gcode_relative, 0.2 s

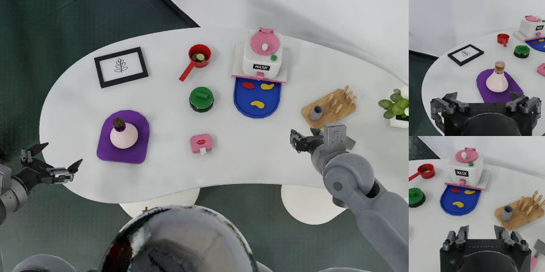R 454 -262 133, 67 11 -73, 13 -99 -3, 50. L 363 350 152, 74 -32 -59, -40 -92 0, 102. Camera 2 -20 1143, 39 2 -92, 4 -100 0

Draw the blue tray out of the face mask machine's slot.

T1 G91 G1 X22.9 Y8.8 Z-10.7 A-0.3 B4.4 C-2.0 S23.8
T2 G91 G1 X7.2 Y-15.8 Z-2.3 A0.3 B0.5 C0.3 S62.1
